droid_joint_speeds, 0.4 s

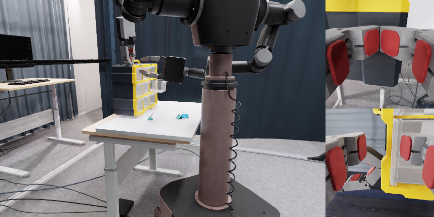R joints -104 122 -149 69 29 16 -148, 468 209 313, 67 73 13, 7 12 -99, 54. L joints -45 77 44 -68 -143 78 98, 463 289 311, 11 -9 -99, -70 70 -14, 4. Camera -808 679 355, 88 -42 -23, -43 -90 0

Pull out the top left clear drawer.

[-0.06, -0.03, 0.02, 0.13, -0.02, -0.11, -0.03, 0.49, 0.01, 0.01, 0.01, 0.00, 0.01, 0.00, 0.00, 0.97]
